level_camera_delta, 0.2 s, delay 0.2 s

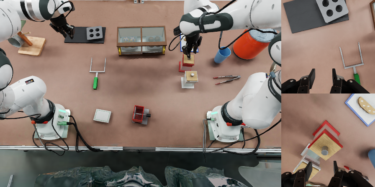R 307 862 584, 21 94 -27, 78 0 62, 50. L -434 793 666, 0 100 0, 97 0 -26, 41. Camera 1034, -1 93 36, 100 1 0

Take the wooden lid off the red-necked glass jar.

R500512503500500500499 L500500500500500500499
